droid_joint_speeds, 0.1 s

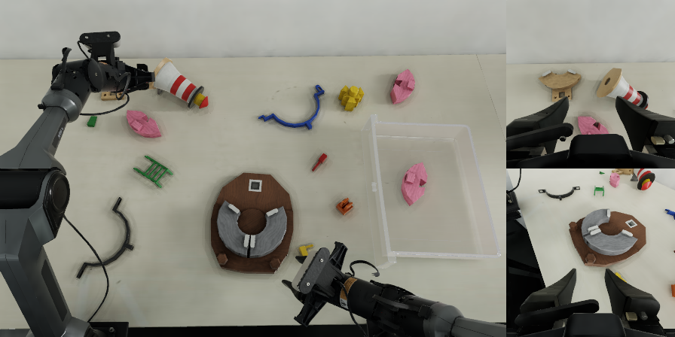R joints 57 70 -5 -6 -16 5, 134 -96 66, 38 59 -71, 84 -54 0, 47. L joints 0 125 -100 -10 32 8, 572 271 126, 61 -9 -78, -6 -100 7, 79. Camera 9 -10 834, 42 -1 -91, -1 -100 0

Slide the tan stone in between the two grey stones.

[0.00, 0.00, 0.00, 0.00, 0.00, 0.00, 0.53, 0.15, 0.22, -0.20, 0.17, 0.19, -0.10, 0.19]
